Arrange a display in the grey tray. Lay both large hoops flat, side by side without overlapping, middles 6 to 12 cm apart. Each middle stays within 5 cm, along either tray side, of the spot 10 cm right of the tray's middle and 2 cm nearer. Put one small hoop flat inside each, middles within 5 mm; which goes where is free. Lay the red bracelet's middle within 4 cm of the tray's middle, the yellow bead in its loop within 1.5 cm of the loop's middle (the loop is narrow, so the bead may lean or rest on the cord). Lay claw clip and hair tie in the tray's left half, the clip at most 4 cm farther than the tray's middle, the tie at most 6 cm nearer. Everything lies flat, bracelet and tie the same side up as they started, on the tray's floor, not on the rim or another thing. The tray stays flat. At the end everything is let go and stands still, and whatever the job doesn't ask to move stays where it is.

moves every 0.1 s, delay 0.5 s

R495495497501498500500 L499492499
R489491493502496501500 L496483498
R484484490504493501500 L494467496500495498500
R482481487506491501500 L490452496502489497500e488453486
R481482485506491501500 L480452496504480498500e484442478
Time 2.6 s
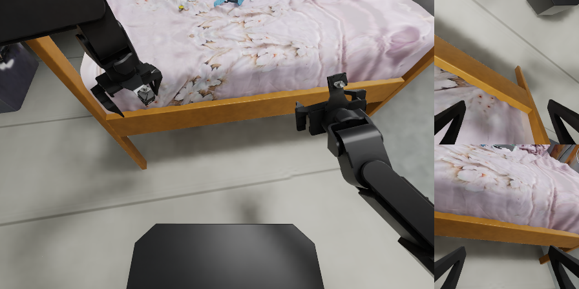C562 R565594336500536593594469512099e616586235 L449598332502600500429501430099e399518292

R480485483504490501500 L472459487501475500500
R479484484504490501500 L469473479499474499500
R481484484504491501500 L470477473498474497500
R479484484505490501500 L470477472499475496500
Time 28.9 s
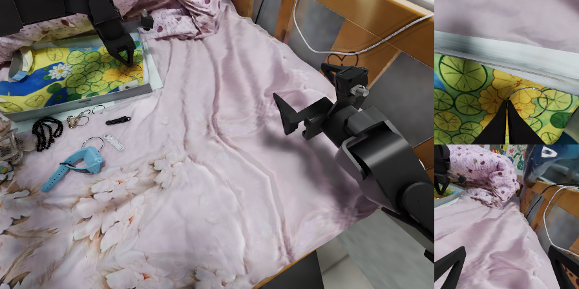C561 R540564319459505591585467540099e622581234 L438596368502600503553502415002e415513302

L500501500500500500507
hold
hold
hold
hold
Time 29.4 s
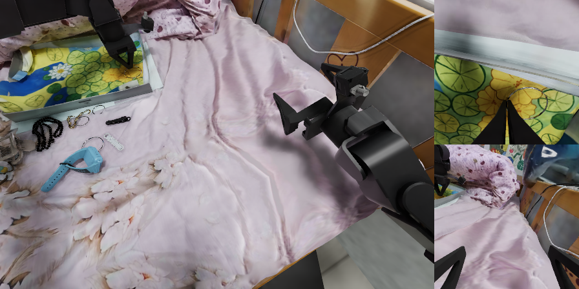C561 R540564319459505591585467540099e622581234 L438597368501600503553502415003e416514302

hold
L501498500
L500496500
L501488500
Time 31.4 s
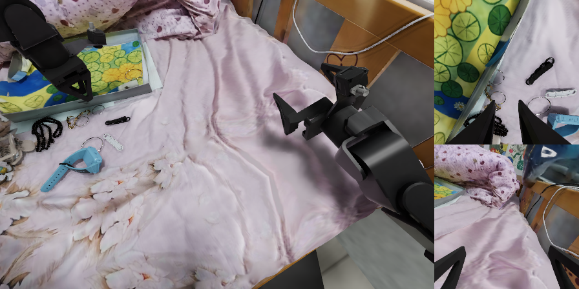C561 R540564319459505591585467540099e622581234 L426584324502600499576498435027e381504268

L504516494
L503506499
L502502498e499505499
hold
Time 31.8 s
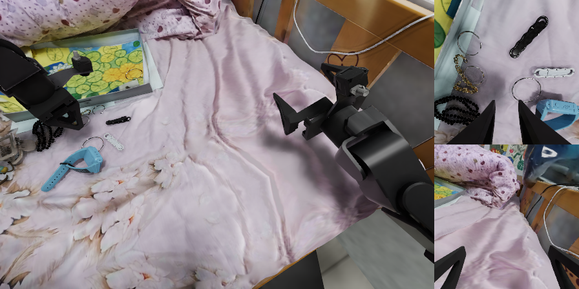C561 R540564319459505591585467540099e622581234 L423590309504600500580497440027e375506257

L501498500
L500495503
L500495503
L501496503
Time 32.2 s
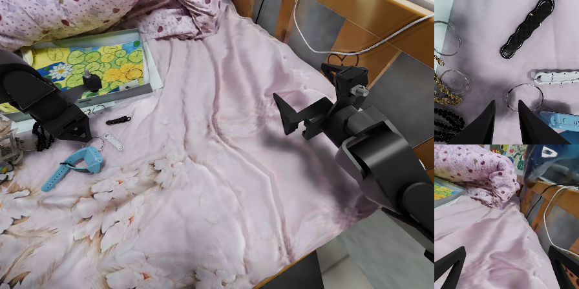C561 R540564319459505591585467540099e622581234 L424597307504600498579496439027e376508259

L500497501
hold
hold
hold
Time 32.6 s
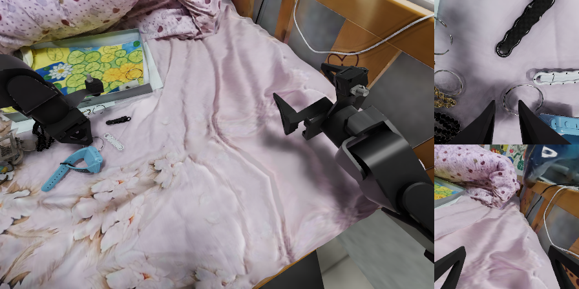C561 R540564319459505591585467540099e622581234 L425598306504600497579495438027e375509259

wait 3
L499501500
L499503500
L499504500
L499506500
L499508500
L499510498
L499510498
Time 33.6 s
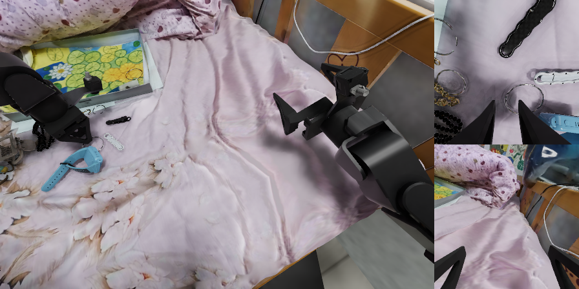C561 R540564319459505591585467540099e622581234 L424597306504600498579496439027e375509259

L499510498
L499510499
L500510499
L501510499
L500500500500500500500
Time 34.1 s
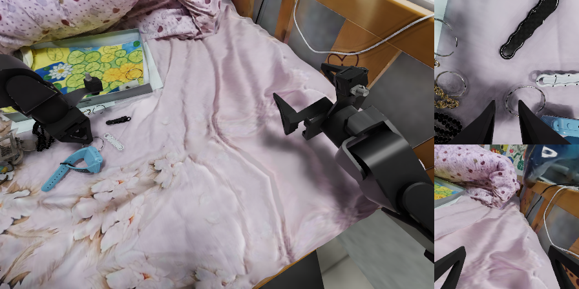C561 R540564319459505591585467540099e622581234 L424598307505600499579496439027e375509259

hold
hold
L500502499
L500504499499500500484
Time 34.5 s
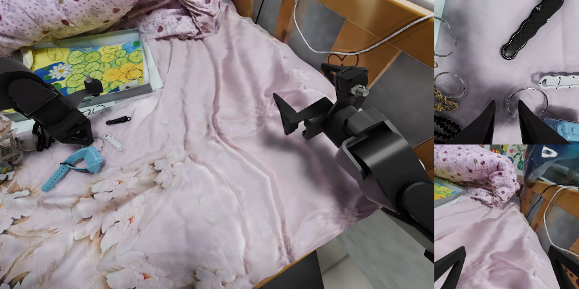C561 R540564319459505591585467540099e622581234 L424599307505600499579496439027e375510259

L500506499499500500484
L500505499500500500481
L500505499499500501489
L500504498
L500504498
L501504499
L500500499
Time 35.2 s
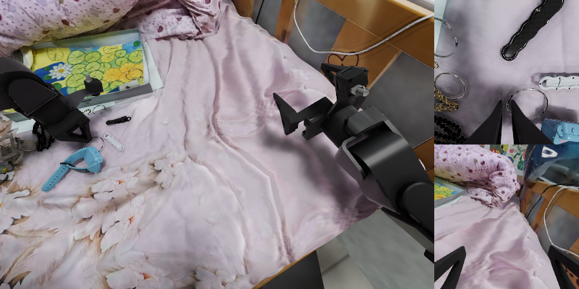C561 R540564319459505591585467540099e622581234 L424599307505600500579496439010e375510259

L500496499
L499496502
L498496506
L497491506
L496484507
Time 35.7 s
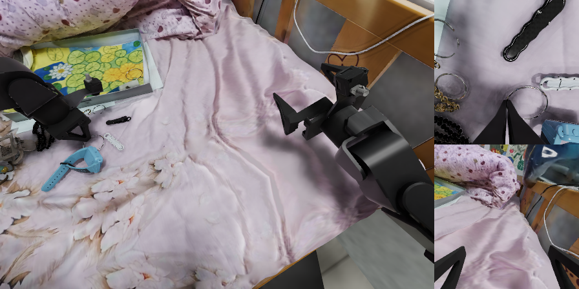C561 R540564319459505591585467540099e622581234 L424599307505600500580496440002e375510259

L498480507
L500479507503499499499
L500485504
L501491502
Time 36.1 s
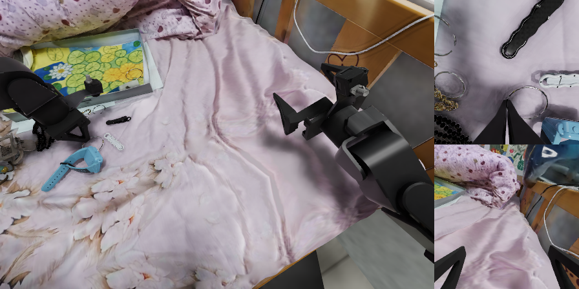C561 R540564319459505591585467540099e622581234 L424599306504600498579495439002e375510259

L502494501
L503494501
L503494501
L503494501
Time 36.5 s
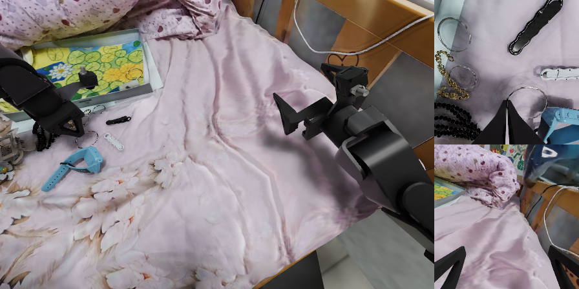C561 R540564319459505591585467540099e622581234 L422595308503600498580496440002e375508258

L502495501
L501497501
hold
hold
hold
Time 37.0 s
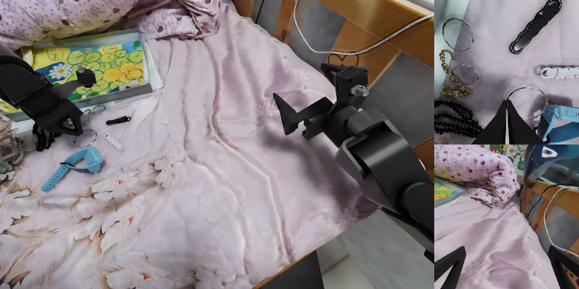C561 R540564319459505591585467540099e622581234 L422594308504600499580496440002e375508257

L500491501
L499482502
L499474516
L498472528
L494483551503500501499
L492493570504499502499
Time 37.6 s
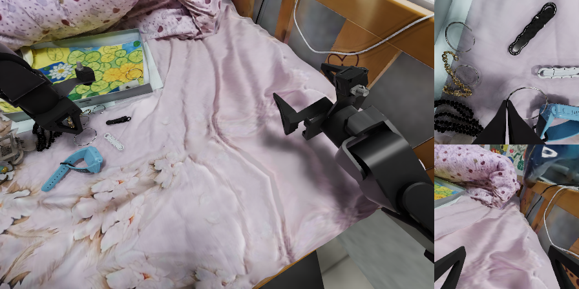C561 R540564319459505591585467540099e622581234 L423592308504600499580496440002e375507257

L490500575502497503499
L488501576503497502499
L487504574502497502499
L486507572501496502499e542502552
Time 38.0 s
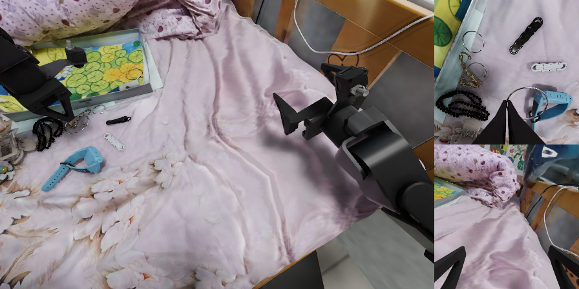C561 R540564319459505591585467540099e622581234 L423584311505600498579494439002e374505256

L488519561501495502499e543509548
L484527551500495505499
L485541528498496504499
L488549514498496503499
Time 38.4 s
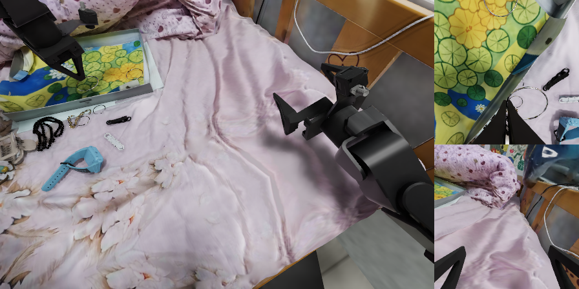C561 R540564319459505591585467540099e622581234 L422580341504600503577499436002e386504275

L491541502498498503499
L492531500498498503499
L497518499
L497513499
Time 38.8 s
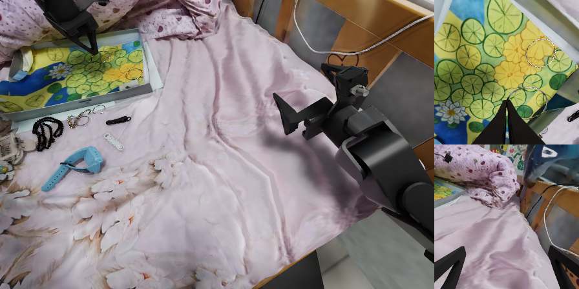C561 R540564319459505591585467540099e622581234 L422583364505600506578500437002e400506291

L498511498
L498511498
L499511497
L499511497
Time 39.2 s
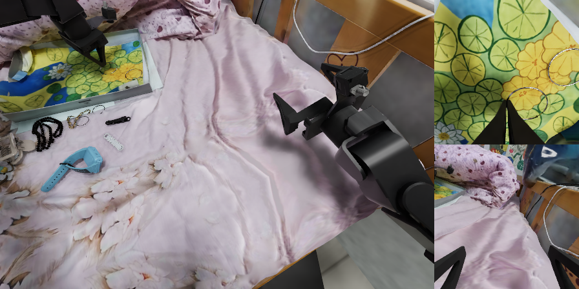C561 R540564319459505591585467540099e622581234 L420594367504600506579500439001e405512295

L499509497
L499505499
hold
hold
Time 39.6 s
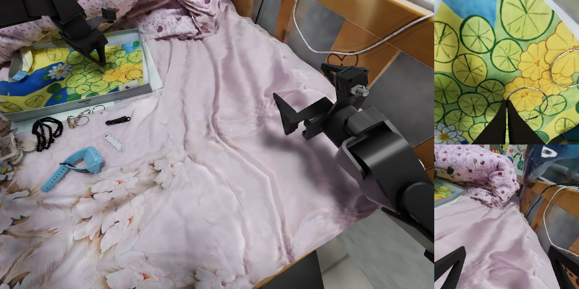C561 R540564319459505591585467540099e622581234 L419594367504600506579500439001e405513296

hold
hold
hold
hold
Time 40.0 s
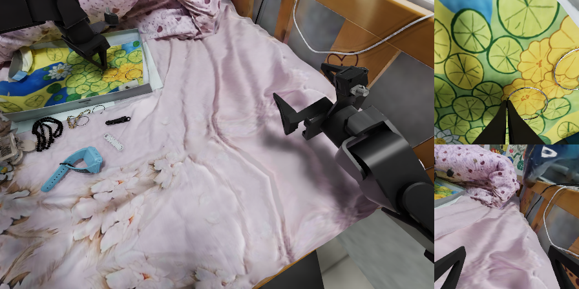C561 R540564319459505591585467540099e622581234 L419597366503600505579500439001e406514296

hold
L500500500500500500514
L500500500500500500508
hold
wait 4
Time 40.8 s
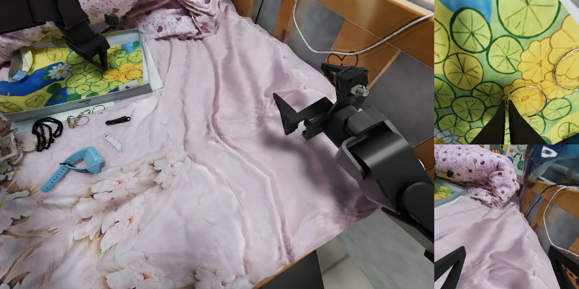C561 R540564319459505591585467540099e622581234 L419597366503600504579500439004e406514296

L500498500
L500496500
L500488500
L501480501
L501466495500499500509
L503453490501498499509
L504460471500498498505
L507475455498497498500
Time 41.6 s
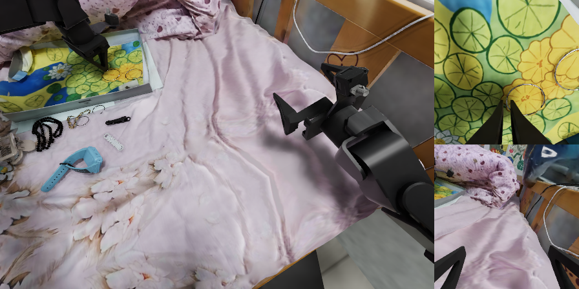C561 R540564319459505591585467540099e622581234 L419597366503600504579500439008e406513296

L512489439496498498500
L515493433496498499500
L515494432496499498500
L515494434496500498500
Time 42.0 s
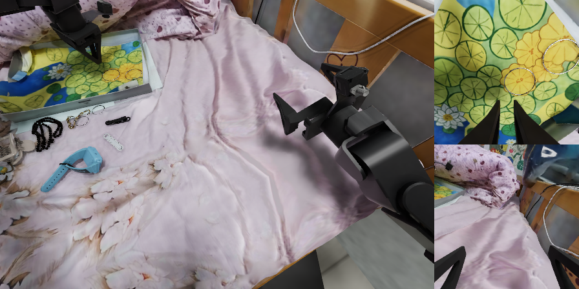C561 R540564319459505591585467540099e622581234 L418587363500600503582502443016e401508292

L510505446496499499500
L507515456497500499500
L501525473
L498532482
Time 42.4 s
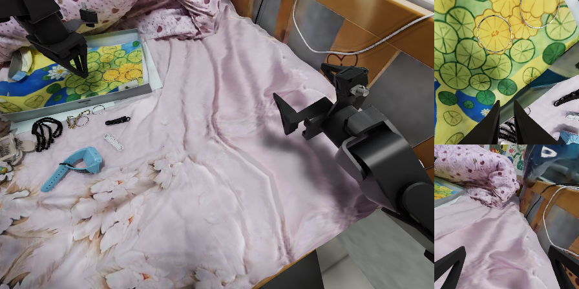C561 R540564319459505591585467540099e622581234 L419584341499600498587500451016e388503278

L496526490
L497516495
L496506500
L497502500e498505497
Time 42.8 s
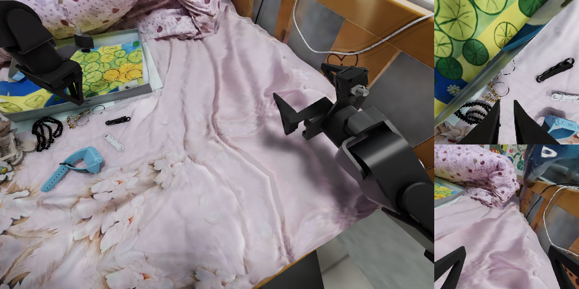C561 R540564319459505591585467540099e622581234 L421587324499600494589498454016e381504269

Le498504497
hold
L500495503
L500495503
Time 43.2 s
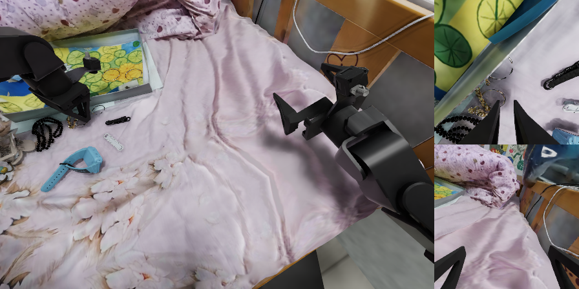C561 R540564319459505591585467540099e622581234 L420596320500600492588496453016e381507269

L501496502
L500497501
L499498500
hold
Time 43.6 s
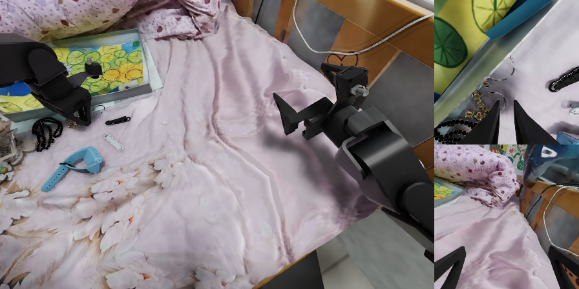C561 R540564319459505591585467540099e622581234 L419599319499600491588497453016e381509269

hold
hold
hold
hold
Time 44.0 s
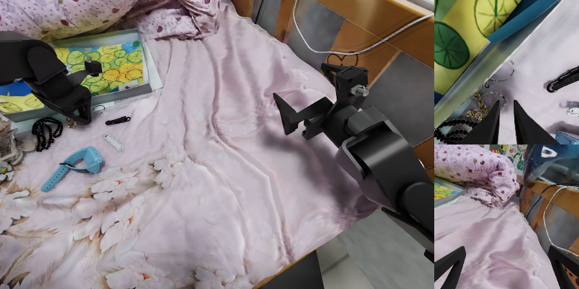C561 R540564319459505591585467540099e622581234 L420598320500600492588497453016e381509269

L500500500
L499501501
L499503500
L499505500
L499506500
L498508500
L498510499
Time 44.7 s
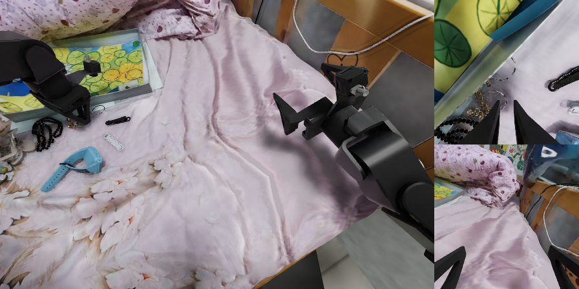C561 R540564319459505591585467540099e622581234 L419598319500600492588497453016e381509269

L498510498
L499510498
L499511498e500509501
L499511498e500510501
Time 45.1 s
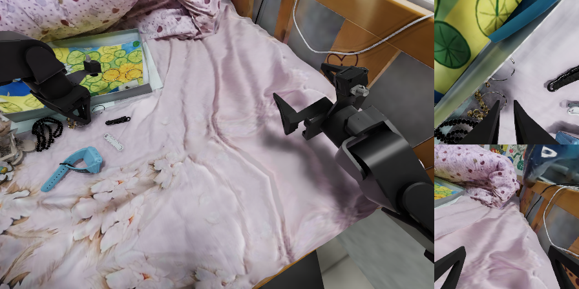C561 R540564319459505591585467540099e622581234 L420598320500600492588496453016e381509269

L500500500500500500500
L500500500
hold
L500502499
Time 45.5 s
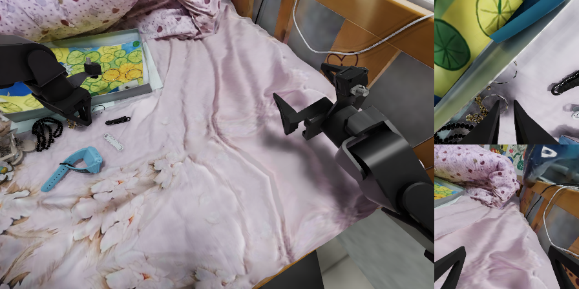C561 R540564319459505591585467540099e622581234 L419600320500600492588496453016e381509269

L500505500
L500508499
L500507498499500500483
L500507498499500500483
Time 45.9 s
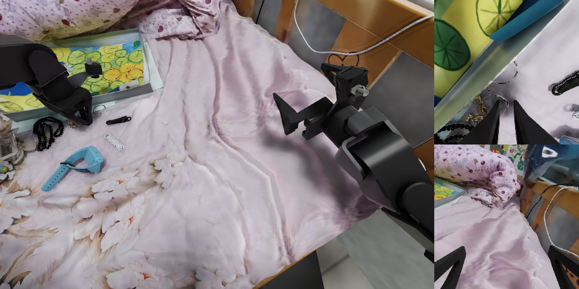C561 R540564319459505591585467540099e622581234 L420600320500600493588496453016e380511269

L499507498
L499507498
L498506498
L498506498
L499502498
L500498499
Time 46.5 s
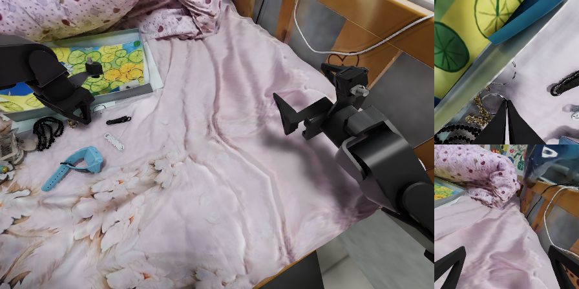C561 R540564319459505591585467540099e622581234 L420600320501600493588496453002e380511269

L504498499
L507499500
L509499500
L511498499
L512496499
L512494500
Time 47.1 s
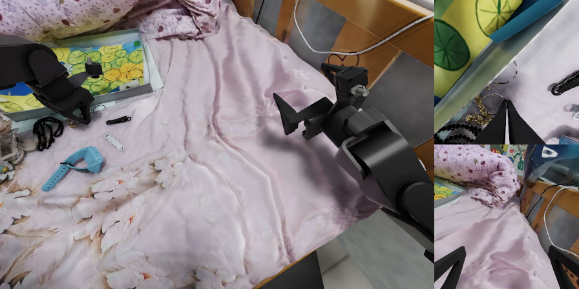C561 R540564319459505591585467540099e622581234 L419600320500600493588497453002e380511269

L510490501
L510486502
L508483503
L507482502
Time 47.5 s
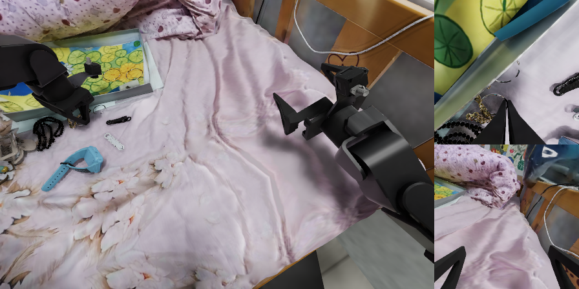C561 R540564319459505591585467540099e622581234 L419600319499600493589497455002e380511269

L506488502
L504494501
L502497499
L502497499
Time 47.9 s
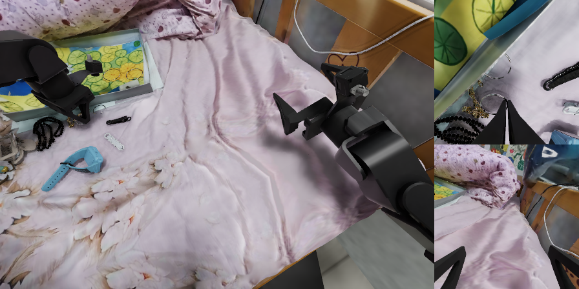C561 R540564319459505591585467540099e622581234 L421597319499600492589497454002e380510268

L503497499
L502498500
hold
hold
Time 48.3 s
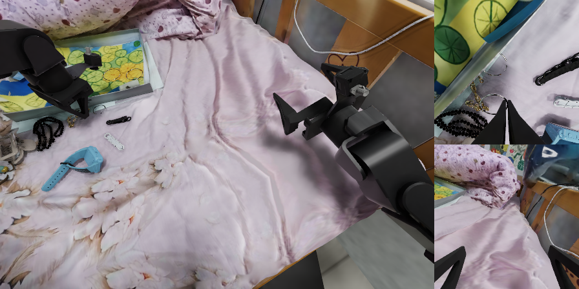C561 R540564319459505591585467540099e622581234 L422594320499600492588497454002e380509268

hold
hold
hold
L501491501
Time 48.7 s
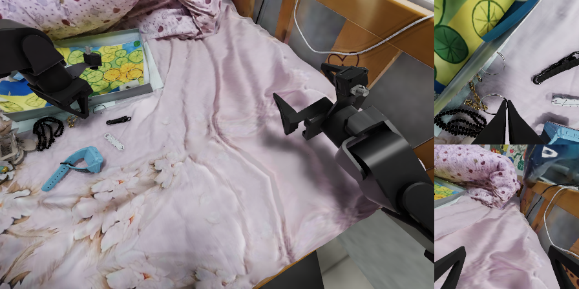C561 R540564319459505591585467540099e622581234 L423593320500600493588497453002e380508268

L501482501
L507474515503503500498
L512472525504506500498
L522482544504509500498
L529492561505510500498e536489549
L530499567505508501498e544491554
L523500566505508503498
L517513556503506502498
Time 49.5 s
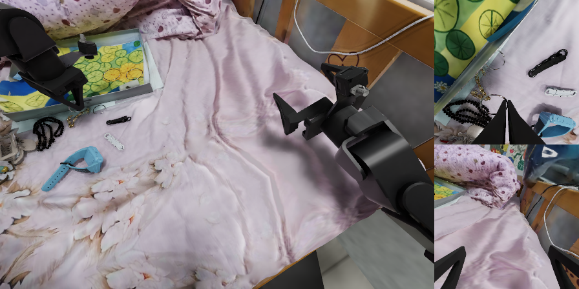C561 R540564319459505591585467540099e622581234 L424586321500600493587497451002e381506269

L513523550503504502498
L506539530
L500546516
L496539505
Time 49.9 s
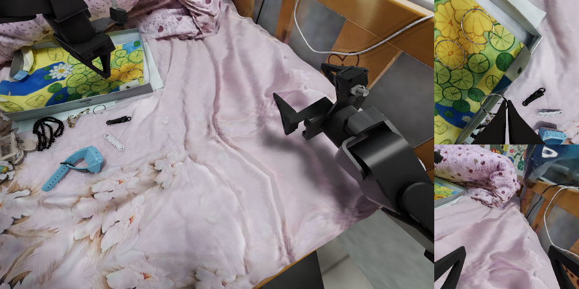C561 R540564319459505591585467540099e622581234 L438580343502600500577499436002e393503284

L496530501
L497518500
L498513499
L498511499
